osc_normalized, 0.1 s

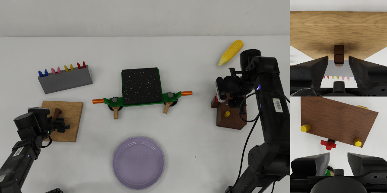R 370 -310 137, 12 15 -98, -99 -6 -13, 37. L 328 368 38, 72 -4 -70, 4 100 -1, 45. Camera -18 -20 885, 47 2 -88, 1 -100 -2

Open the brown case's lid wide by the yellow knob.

[-0.064, -0.022, -0.023, -0.058, 0.031, 0.127, 0.14, -0.017, 0.003, 0.018, 0.000, 0.000, 0.000, -0.03]
